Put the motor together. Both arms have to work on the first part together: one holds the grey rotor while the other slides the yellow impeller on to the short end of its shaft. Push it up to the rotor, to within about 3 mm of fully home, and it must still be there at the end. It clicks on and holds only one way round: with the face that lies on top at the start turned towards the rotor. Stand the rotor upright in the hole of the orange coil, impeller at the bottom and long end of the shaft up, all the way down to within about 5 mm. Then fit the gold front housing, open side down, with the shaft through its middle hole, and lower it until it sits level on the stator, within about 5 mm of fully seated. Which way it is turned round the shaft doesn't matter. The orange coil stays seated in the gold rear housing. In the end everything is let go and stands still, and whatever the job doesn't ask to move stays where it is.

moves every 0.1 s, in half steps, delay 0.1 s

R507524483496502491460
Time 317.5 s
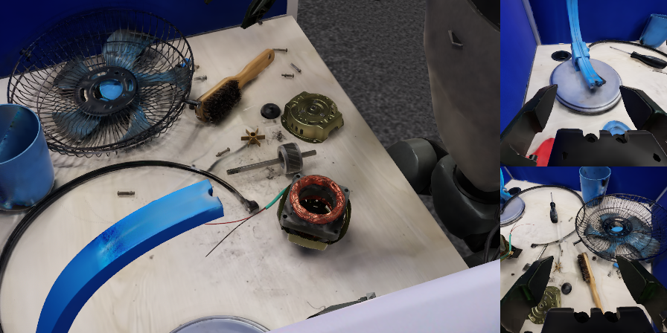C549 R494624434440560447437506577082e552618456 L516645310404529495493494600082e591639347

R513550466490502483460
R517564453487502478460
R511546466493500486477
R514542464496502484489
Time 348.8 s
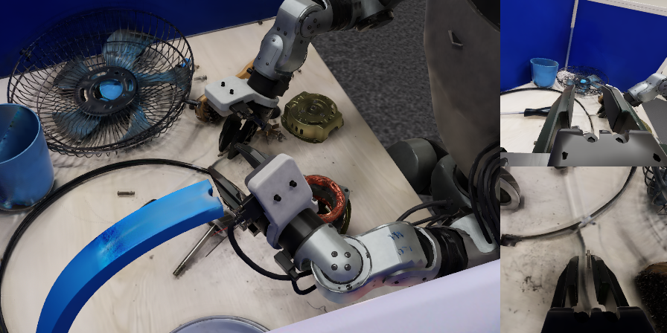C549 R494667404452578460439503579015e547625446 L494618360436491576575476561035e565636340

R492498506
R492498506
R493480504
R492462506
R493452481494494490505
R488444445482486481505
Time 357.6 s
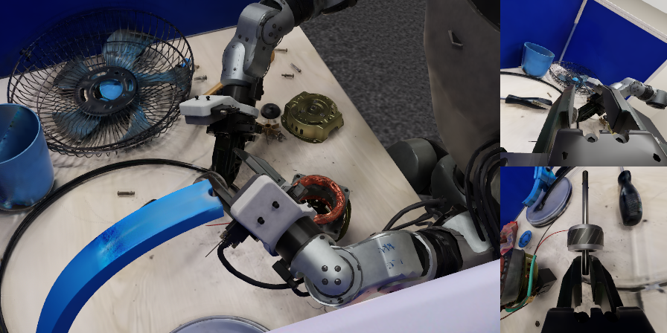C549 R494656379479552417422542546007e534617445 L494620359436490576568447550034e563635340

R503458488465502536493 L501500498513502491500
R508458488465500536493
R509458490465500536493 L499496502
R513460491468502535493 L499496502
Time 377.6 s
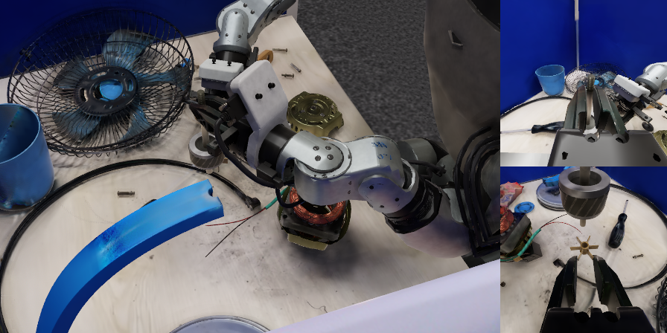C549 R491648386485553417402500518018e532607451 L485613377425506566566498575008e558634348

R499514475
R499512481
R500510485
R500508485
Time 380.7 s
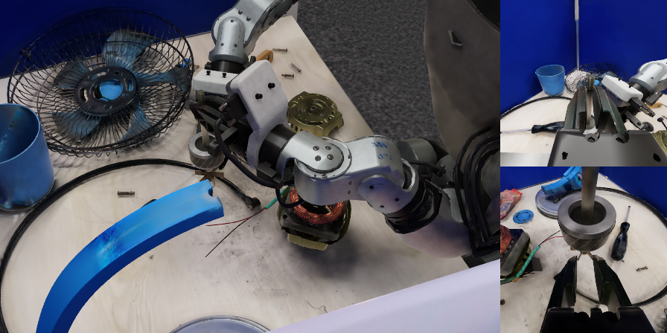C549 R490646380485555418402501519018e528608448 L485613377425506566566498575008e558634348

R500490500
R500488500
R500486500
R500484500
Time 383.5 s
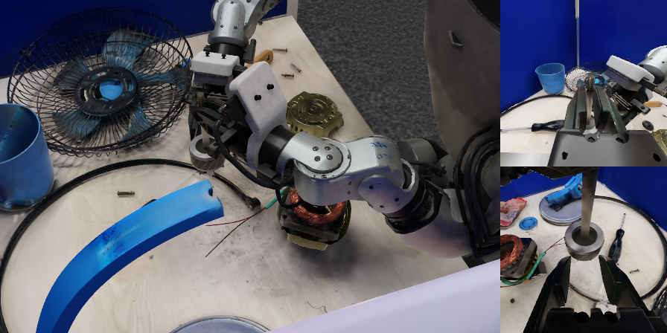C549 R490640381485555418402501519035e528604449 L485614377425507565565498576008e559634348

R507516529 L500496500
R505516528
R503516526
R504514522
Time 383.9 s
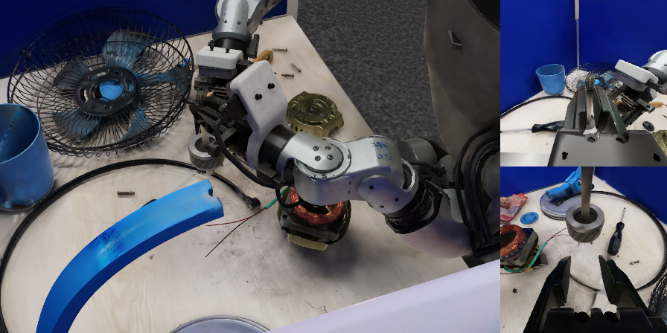C549 R492641385485554417402502519035e531604453 L485614377425506565565498576008e559634348

R502516523
R502518523
R502518523
R500518523
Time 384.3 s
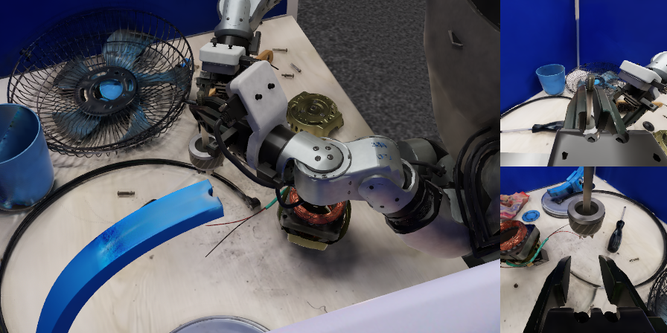C549 R492642388485554417402502519035e532603454 L485614377425506565565498576008e559634348

R500516516
R501514513
R501514513504502499500
R501514513505502497500
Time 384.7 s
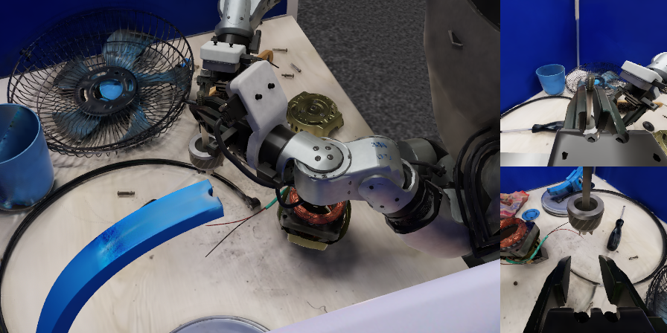C549 R492642389485553417402502519035e533603454 L485614377425506565565498576008e559634348

R499514510
R500512508
R500510506
R501506502
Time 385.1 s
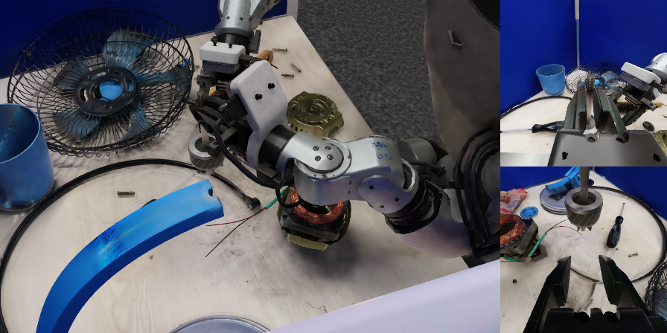C549 R492643390485555418402502519035e533603454 L485614377425506565565498576008e559634348

R501504502
hold
hold
hold
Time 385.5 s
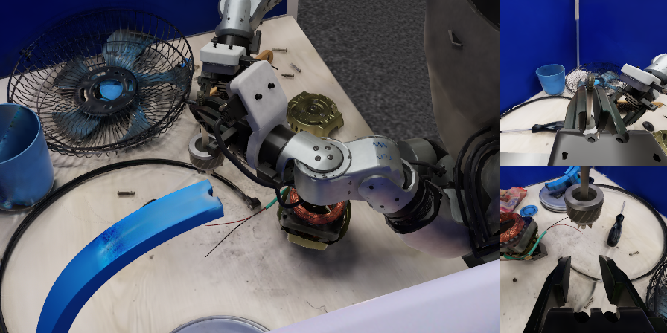C549 R492644390485555418402502520035e533603455 L485614377425506565565498576008e559634347

hold
R512506516502488501540 L528494489501506502493
R525512532504476501540 L555490480502512507493
R528512535503470503533 L568488477504514507493
R530512535501468504514 L572484480506514508493
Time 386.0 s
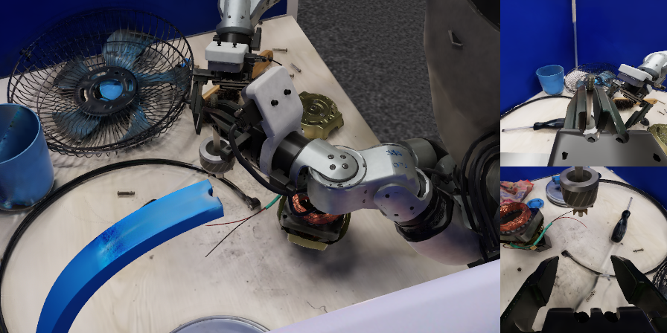C549 R495645394494557418400502509077e535602456 L492613374427503569569500573007e563636345

R535512540501466504505 L576482479504516507493
R533512540503468503500 L572486480502514507493
R533510540503468503500 L572486480502514507493
R534512542503468503500 L576486479505514505493
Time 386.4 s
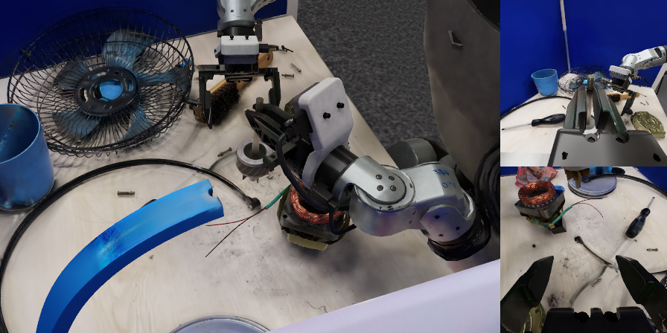C549 R501647401509558419401501490081e536602457 L504609370433498575575502567007e570638342

R534514542503470503500 L570488478503512503493
R536512545503468503500 L574496487500508500493
R539514548503464503500 L578506494
R534512542501468502500 L571510498497502497493
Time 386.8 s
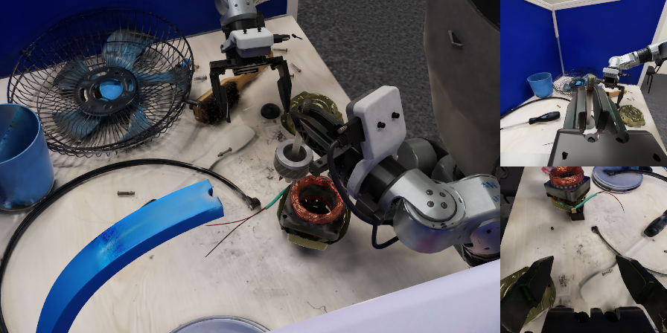C549 R506649408522560423404500473081e537602457 L516607367437495577577504563008e578638340

R539514548501466502500 L541524501e590482460
R547518556504460501500 L521530506e574484481
R535514540504472501500 L505520505
R531512537503474503500 L498516499
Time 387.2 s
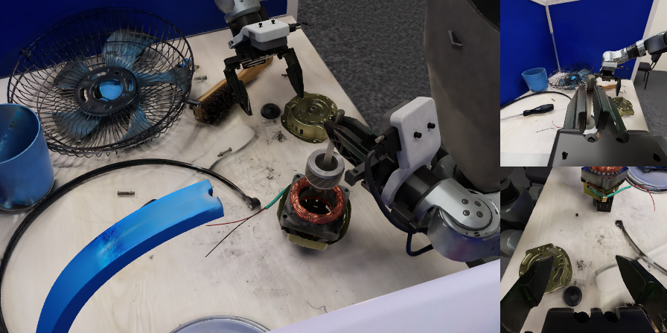C549 R513652417538562431413499451081e537604457 L523612368438496579579505562008e591637337

R531510537503474503500 L499510498
R530512541503474503500e492492498 L499510498
R525510530502480501500e488488497 L499512496500498494493
R521508522499484498500 L499512496500498494493e512492485
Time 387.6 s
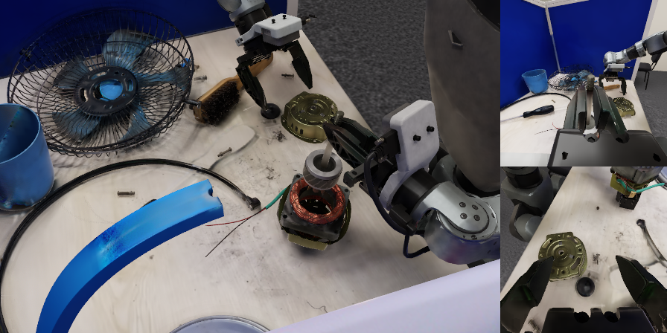C549 R517654423547565440422498438081e536604456 L523612368438496579578506562008e592636337

R520510520497486495500 L499510496500498494493e513490483
R513510520499488496500
R514510518501490496500 L501496502
R516512519501494496500
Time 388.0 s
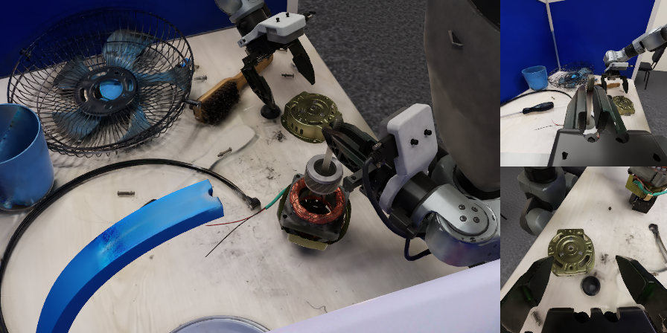C549 R519655425552564443428498431081e533602454 L523613367438497578578504562008e593636335

R514510516501494496500
R510508515501492496500
R510508515501492496500 Le509490484
R509508513 Le508492486
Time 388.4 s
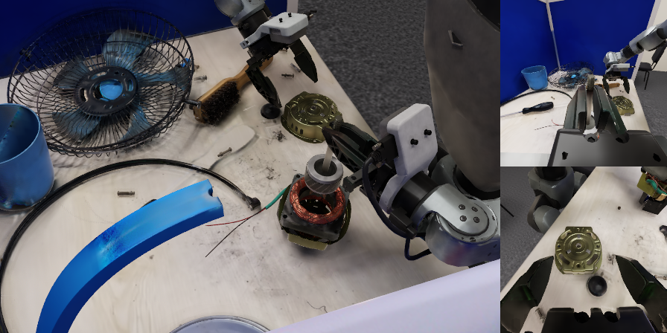C549 R521656427557563447433499426081e530602452 L523613367438498578578504563008e594635335

R508506510
R502504507
R501502504
hold
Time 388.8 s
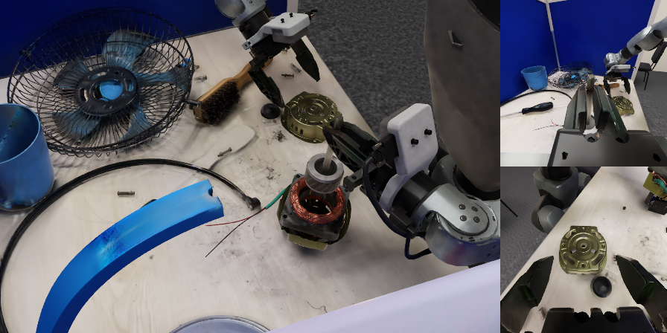C549 R522657428558563448433500426081e529602451 L523613368438497578578503562008e594635333

hold
hold
hold
hold
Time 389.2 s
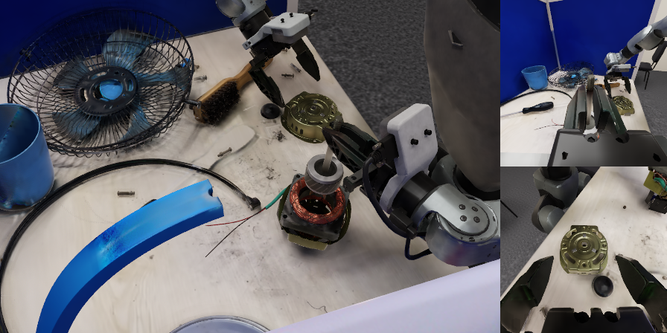C549 R522657428558563448432500426081e528602451 L523613367438498578578504562008e594635333

hold
hold
L502504501
L504506499
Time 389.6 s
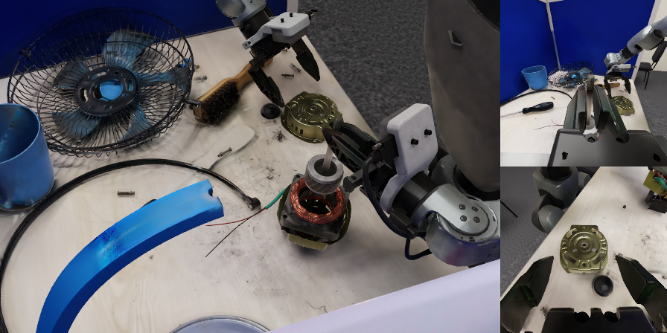C549 R522657428558563448432500426081e528602451 L523613367438497578578504562008e594634333

L502512499
L498516499
L498516499
L498518499e511494497
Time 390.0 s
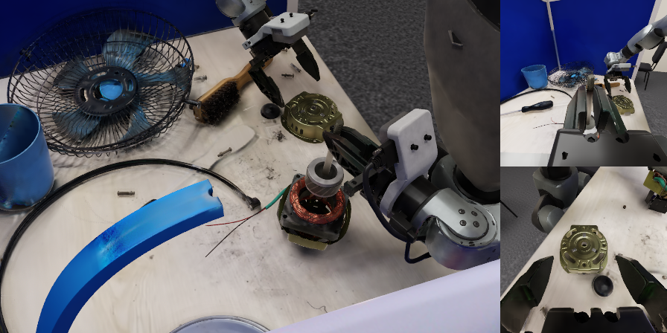C549 R522657428558563448432500426081e528602451 L523615367437497578578503563008e596634334

L498518499e512494495
L498516499
L498514499
L498518499
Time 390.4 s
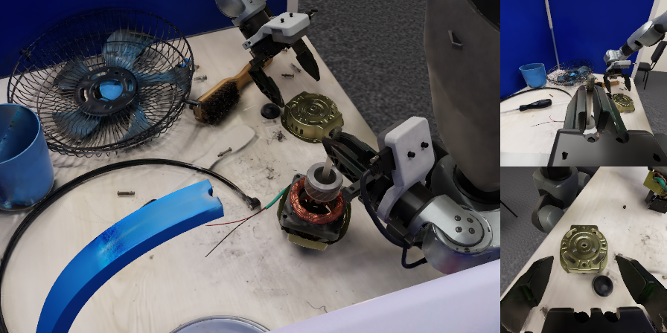C549 R522657428558563448432500426081e528602451 L523618367438497578578503562008e597634334

L498518499
L499516502
L500518500
L500516500
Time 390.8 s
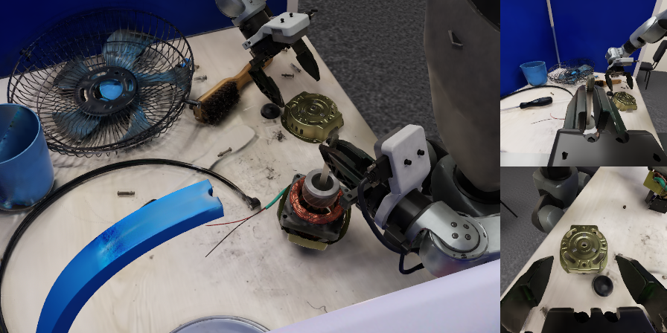C549 R522657428558563448432500426081e528602451 L523620367437497578578503563008e598634335

L500516500
L499516502
L499516502
L499518502
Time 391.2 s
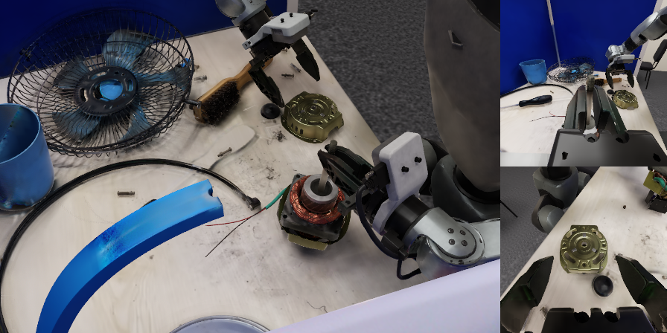C549 R522657428558563448432500426081e528602451 L522623367437497578578503563008e599634336

L499518502
L499518502e505498497
L499516502e503498497
L501518502
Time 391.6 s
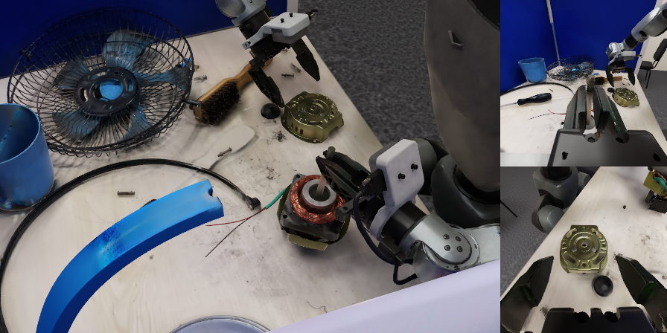C549 R522657428558563448432500426081e528602451 L522626368438498578578503562008e599634336

L499514502
L499516502
L499516502
L499518502
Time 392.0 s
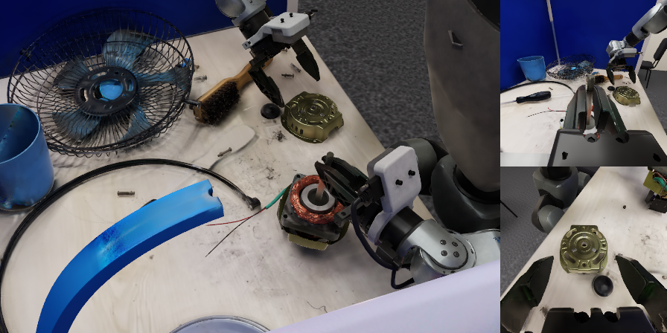C549 R522657428558563448432500426081e528602451 L522628367437497578578503563008e599634336

L502510501
L502506501
L502504501
hold
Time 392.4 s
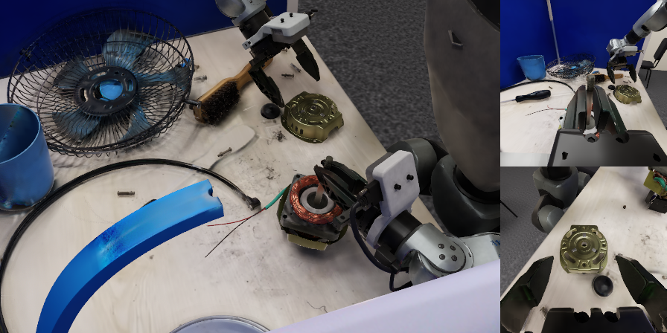C549 R522657428558563448432500426081e528602451 L522629367437497578578503563007e599634337

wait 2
L499502502498500499527
L500502500498500499527
L500502500498500499520
hold
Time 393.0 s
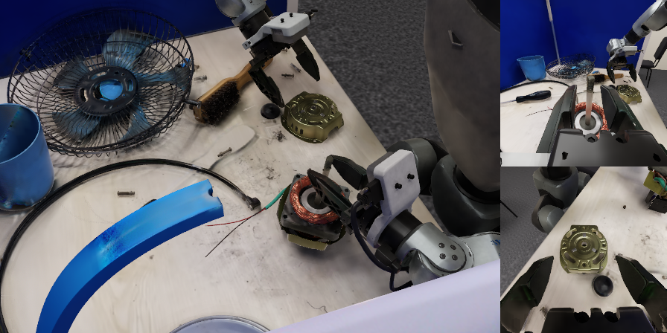C549 R522657428558563448432500426081e528602451 L522629368437497578578504563033e599634337

hold
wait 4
R508516492500502500500 L512498485
R518532486500506500500 L525496469
R526534486 L534488451502492501500
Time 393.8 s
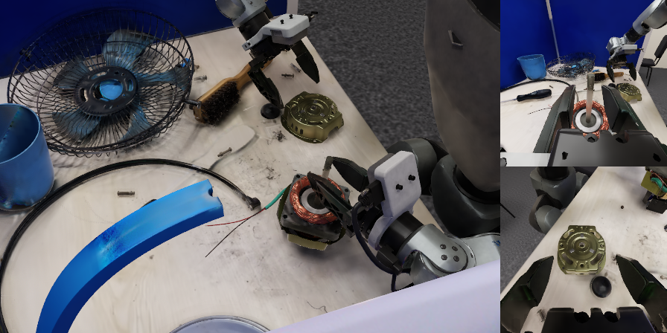C549 R522658427556563446431499428081e528602451 L523630366437499578578504563034e601634337

R527524491 L534480443505486503500
R523512490 L530480450505486503500
R517508492 L522482456503486505500
R514506495 L519486462501486504500
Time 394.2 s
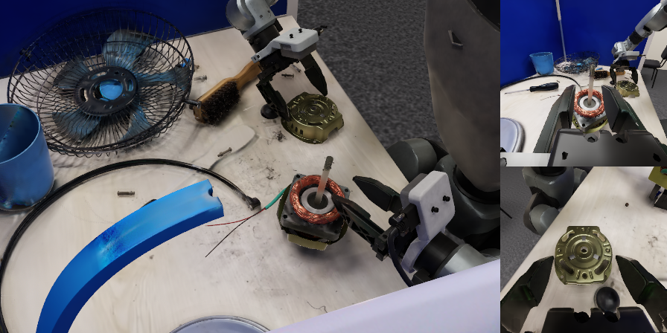C549 R525662425555563445430499429081e529602451 L529629358432498573573503568034e607630337

R511504497 L517488467501488502500
R509502496 L514488473503490503500
R509502498 L510490478503490503500
R509502498 L509492482503492503500
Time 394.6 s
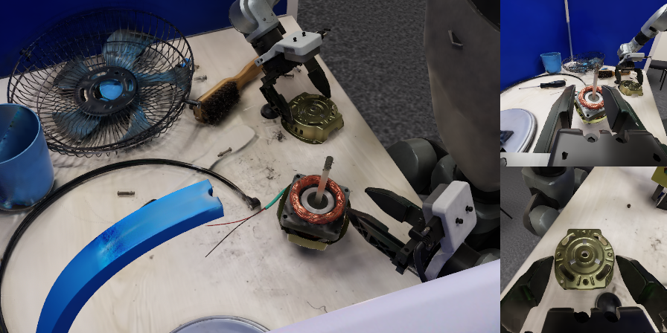C549 R526662424555563446430500429081e529601451 L532627352427497568568504573034e611628338

R506502500 L509494484502492501500
R506502500 L509492484502494501500
R506502500 L509492484502494501500
R507502498 L508494486504494501500
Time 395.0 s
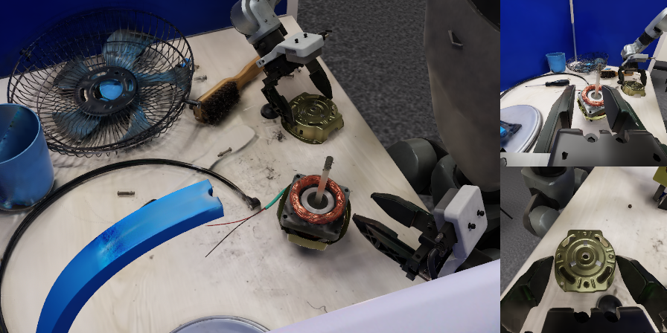C549 R527662423556563446430500429081e529601452 L533627349424497565565504576034e613627339

R504500499 L506496491
L503496495
R502500501500498500460 L501498496
R502500501500498500460 L501498496
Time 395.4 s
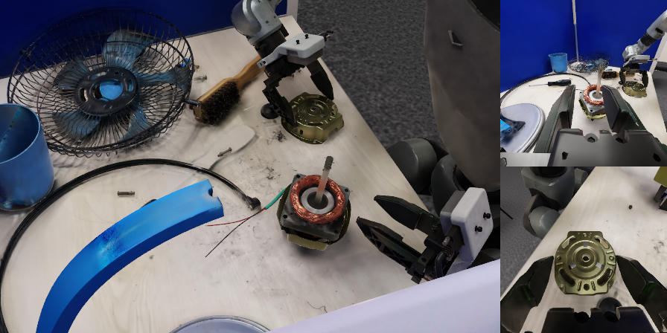C549 R527663423556563446430500428081e529601452 L533626349423497564564504577034e613627339

R501500502500500500460
R504500501500500500460
R502500501500500500460
hold
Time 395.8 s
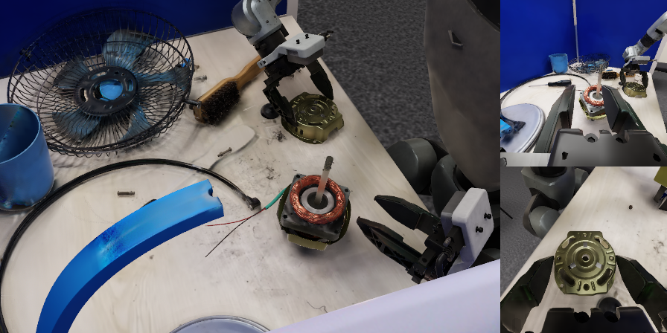C549 R527662423556563446430500428080e529601452 L533626348423496564564504577034e613626339

hold
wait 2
R496480478501506498490
R491458456499510498490
R491430425499518498490
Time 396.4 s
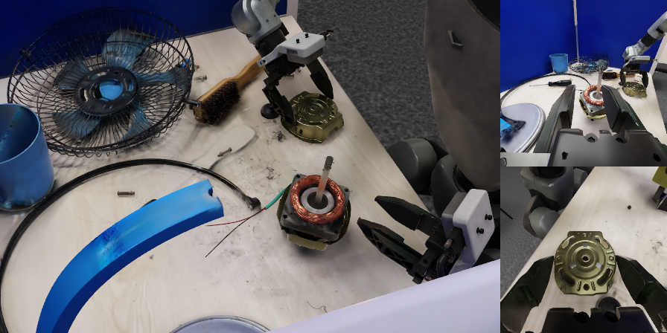C549 R526661422554564446429500430080e529598452 L533626348423496564564503577034e613626339

R494418409499522496490
R499410398499524496490
R502408393498526493490
R502404393497526495490
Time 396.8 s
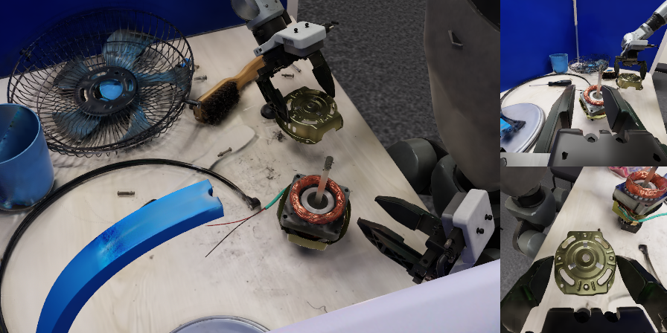C549 R524644406545565439419501441080e531584455 L533626348423496564564503577034e613626339

R505402396499528498490
R506400402498528499490
R509398407500528500490
R511412406502528501490
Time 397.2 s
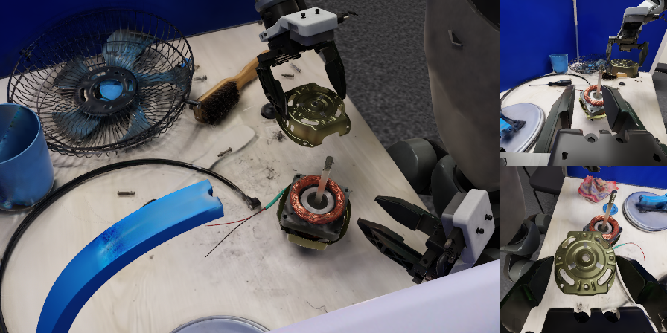C549 R523629391535565432412499453080e532577454 L533626348423496564564503577034e613626339

R513426406504528501490
R514460417506526500490
R508484434508522502490
R501498449508518502490
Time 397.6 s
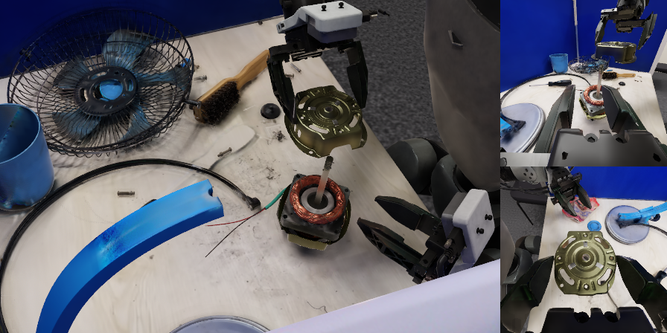C549 R525618375523567430406498467080e526574448 L533626348423496564564503577034e613626339

R497496458505516503490e466506458
R493494463503514505490e473508464
R493490473499508504490
R492494483497504503490
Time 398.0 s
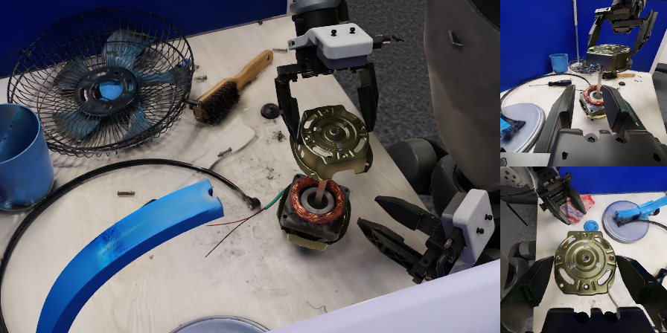C549 R526620368516572432403498475080e520575441 L533626348423496564564503577034e613626339

R492500490
R496504491
R496504491
R496504491497500505490
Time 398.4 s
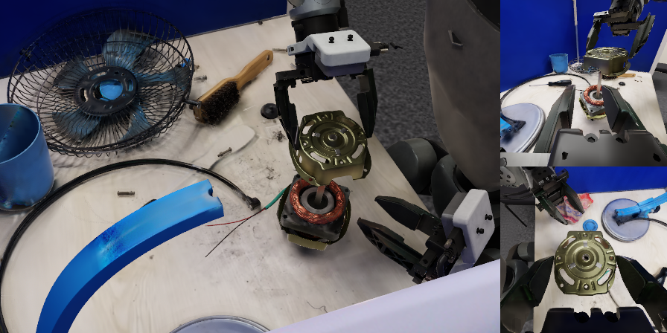C549 R526622368516571432403499477080e519576440 L533626348423496564564503577034e613626339

R497506489497500505490
R499502489497498505490
R498498491495498503490
R498492491495498503490
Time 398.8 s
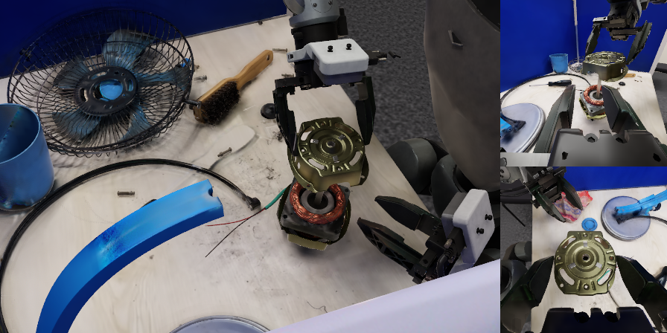C549 R526624368515572432403499477080e519577440 L533626348423496564564503577034e613626339

R500492492495498503490
R498490493495498505490
R498490491495498503490
R500492494
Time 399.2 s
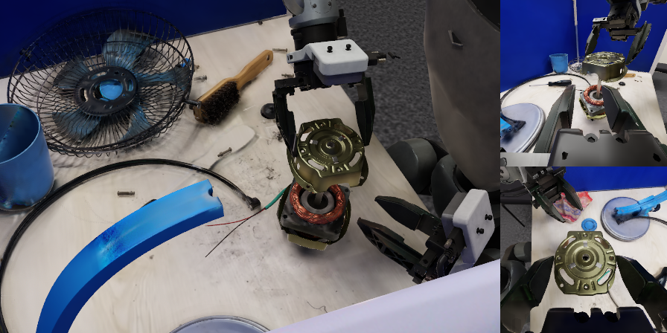C549 R525624367515571431403498477080e519577440 L533626348423496564564503577034e613626339

R499494496
R497494497
R499496498
R496498499
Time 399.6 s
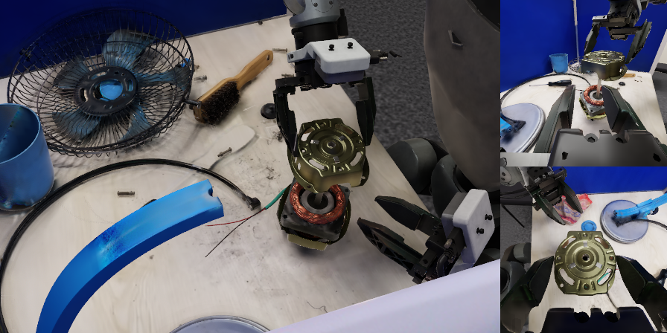C549 R526623367515570430403497477080e519577440 L533626348423496564564503577034e613626339

hold
hold
hold
hold
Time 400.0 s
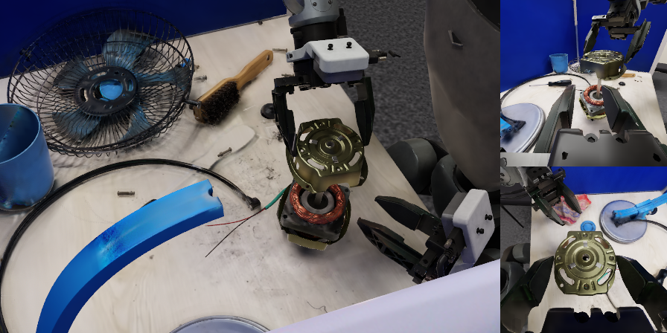C549 R525623367515570430403497477080e519577439 L533626348423496564564503577034e613626339

R502504499
R505510497
R505510495
R506510500
R506506502
R504506501
